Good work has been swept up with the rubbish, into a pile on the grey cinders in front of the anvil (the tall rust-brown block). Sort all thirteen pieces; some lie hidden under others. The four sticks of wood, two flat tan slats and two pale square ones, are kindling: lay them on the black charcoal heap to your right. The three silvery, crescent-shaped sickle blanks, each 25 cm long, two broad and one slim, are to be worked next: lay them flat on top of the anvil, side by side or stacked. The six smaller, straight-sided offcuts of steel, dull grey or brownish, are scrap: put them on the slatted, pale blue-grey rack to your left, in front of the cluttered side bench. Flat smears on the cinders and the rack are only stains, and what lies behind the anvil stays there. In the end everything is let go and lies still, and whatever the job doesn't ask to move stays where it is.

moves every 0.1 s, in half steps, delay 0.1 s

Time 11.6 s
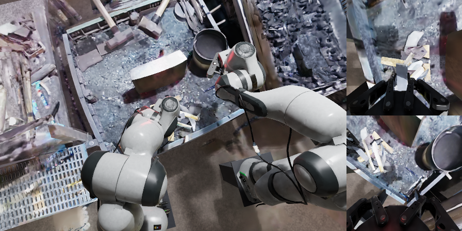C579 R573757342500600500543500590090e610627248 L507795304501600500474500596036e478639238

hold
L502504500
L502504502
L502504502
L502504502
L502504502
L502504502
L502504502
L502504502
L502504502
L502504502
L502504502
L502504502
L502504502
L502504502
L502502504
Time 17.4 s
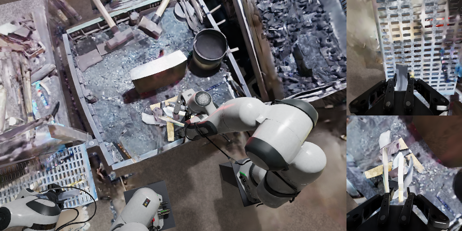C579 R529800314487599504529500596044e583641267 L378765205503600501474500597035e468625183

R484524502 L492526496
R484524500 L492520496
R484522500 L494516496
R484520500 L494512496
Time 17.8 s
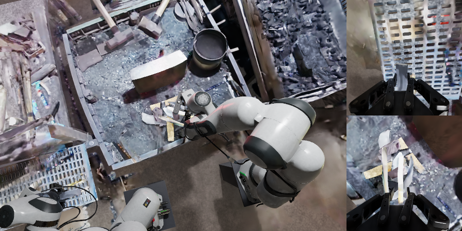C579 R529801314487599504529500596044e582642268 L378769205503600500474500597035e463625185

R486518500 L494508496
R486516500 L496504496
R486516500 L496502496
R488514500 L496502496
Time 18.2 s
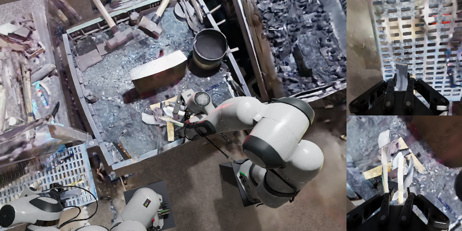C579 R529801314487599504529500596044e582643268 L378769205503600500474500597035e462625186

R490512500 L496502496
R494508500
hold
hold
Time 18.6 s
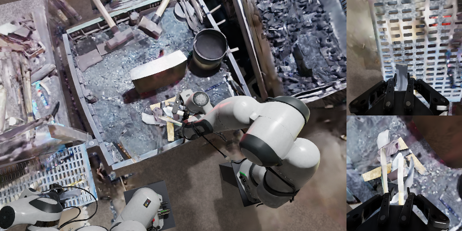C579 R527804314486599504530501595044e580645269 L377770204503600501474500597035e462625186

R502494500
R504494500
R504494500
R504494500
R504494500
R504494500
R504494500
